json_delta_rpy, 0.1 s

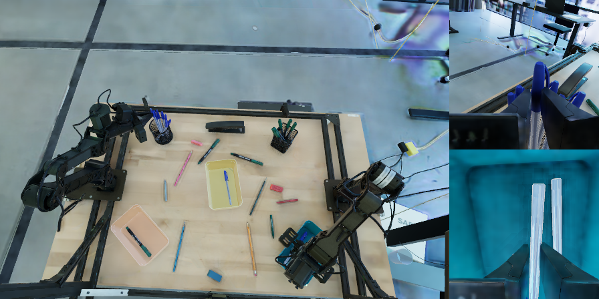R -227 -279 40, 2 -3 -100, 68 73 -1, 7. L 244 301 157, 60 -76 -23, -75 -64 17, 7. Camera -298 -6 1039, 42 1 -91, 5 -100 1

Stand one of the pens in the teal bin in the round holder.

{"right": {"position": {"x": -0.3, "y": 0.0, "z": 5.1}, "grip": 0.00}, "left": {"position": {"x": 1.1, "y": 1.4, "z": -5.7}, "rotation": {"roll": -0.5, "pitch": 0.4, "yaw": 0.0}, "grip": 0.00}}
